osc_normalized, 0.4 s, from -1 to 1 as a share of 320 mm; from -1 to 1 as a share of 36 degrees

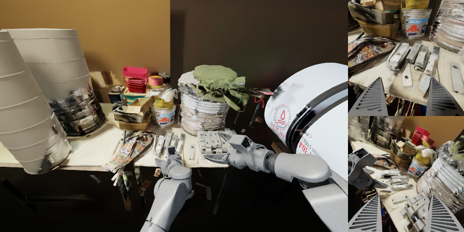R 521 -153 217, 75 48 -46, 66 -60 45, 119. L 594 65 44, 79 20 -58, 24 -97 0, 119. Base. Camera 51 27 670, 84 0 -54, 1 -100 1

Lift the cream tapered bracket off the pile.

[0.000, 0.000, 0.000, 0.000, 0.000, 0.000, -0.99, 0.008, -0.008, -0.013, 0.003, 0.015, 0.033, -0.98, 0.000, 0.000, 0.000]
